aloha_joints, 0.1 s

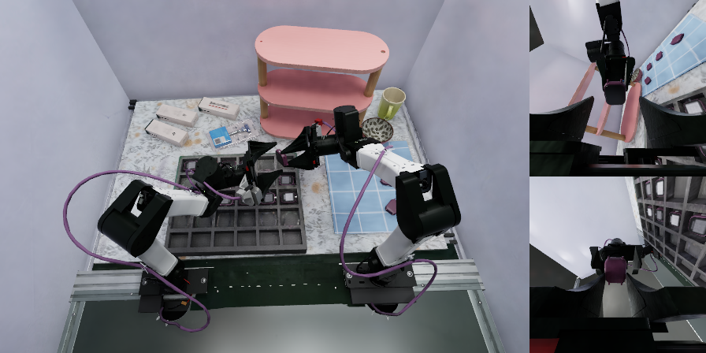R joints 16 92 56 2 -68 82, 285 -42 234, 4 98 -22, -40 -18 -90, 40. L joints -34 91 31 71 48 57, 281 -12 228, 13 -98 14, -39 -18 -90, 90. Camera -197 9 938, 51 1 -86, -2 -100 -3
[-0.591, 1.591, 0.547, 1.246, 0.841, 0.995, 0.99, 0.287, 1.602, 0.985, 0.029, -1.187, 1.426, 0.44]

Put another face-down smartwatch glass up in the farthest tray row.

[-0.591, 1.591, 0.547, 1.246, 0.841, 0.995, 0.95, 0.287, 1.606, 0.987, 0.021, -1.182, 1.423, 0.31]
